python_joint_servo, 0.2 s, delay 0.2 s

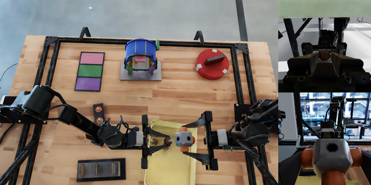R joints 41 81 12 73 40 -3, -129 -145 209, -2 100 4, 100 2 1, 76. L joints -19 131 61 75 -21 3, -129 -92 151, 3 -100 8, 100 3 1, 24. Camera -232 -10 863, 37 3 -93, 4 -100 -1
right.servo_j([0.724, 1.418, 0.209, 1.273, 0.702, -0.054])
right.gripper.move(0.076)
left.servo_j([-0.331, 2.285, 1.073, 1.310, -0.363, 0.049])
left.gripper.move(0.024)

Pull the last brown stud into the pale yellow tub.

right.servo_j([0.734, 1.424, 0.204, 1.292, 0.719, -0.065])
right.gripper.move(0.035)
left.gripper.move(0.000)
